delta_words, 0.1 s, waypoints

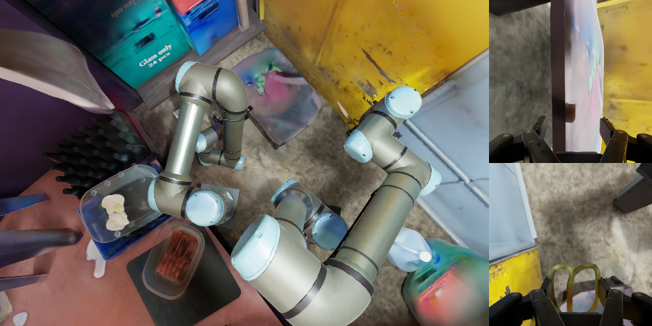R 321 930 214, 0 100 1, -88 0 -47, 60. L -81 1213 385, 70 41 58, 33 -91 25, 72. Camera 1391, -8 99 11, 100 9 0

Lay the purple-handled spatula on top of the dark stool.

R away 1 tipaway 0 close 10 L left 12 up 5 near 7 tipright 1
